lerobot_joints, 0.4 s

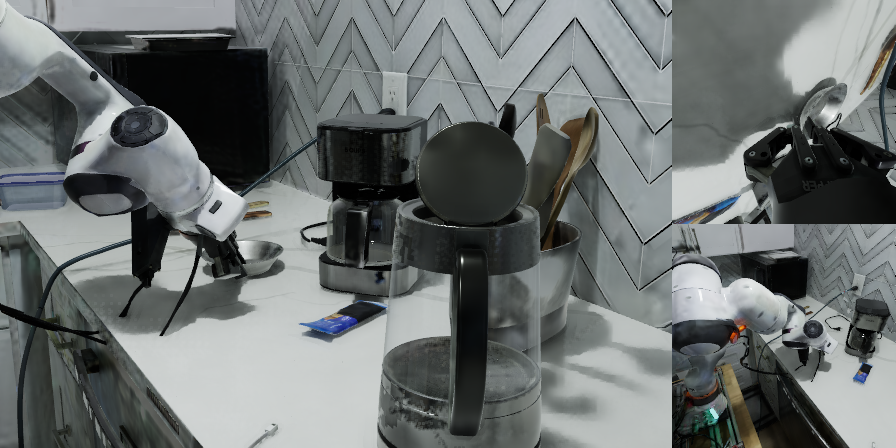R joints 91 -35 -100 -141 15 175 -11, 592 -32 24, 53 42 -74, 23 76 60, 18. Camera 175 -1151 404, 45 86 -25, 88 -47 0
{"j1.pos": 90.7, "j2.pos": -35.1, "j3.pos": -100.1, "j4.pos": -140.9, "j5.pos": 14.9, "j6.pos": 174.7, "j7.pos": -11.1, "grip.pos": 21}

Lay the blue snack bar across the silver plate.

{"j1.pos": 86.5, "j2.pos": -34.2, "j3.pos": -96.8, "j4.pos": -141.6, "j5.pos": 15.0, "j6.pos": 172.6, "j7.pos": -10.9, "grip.pos": 21}
